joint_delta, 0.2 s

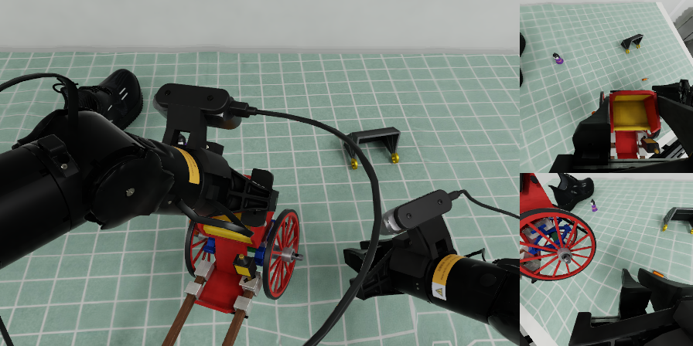R joints 36 77 -29 -19 -7 32, 274 -87 86, 58 48 -66, 49 -85 -19, 22. L joints -40 77 -60 3 38 -23, 290 75 201, 48 -37 -80, -37 -91 20, 72. Camera 12 52 577, 63 -1 -77, -1 -100 1

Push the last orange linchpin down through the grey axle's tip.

R486541429475610425499 L500500500501500500459
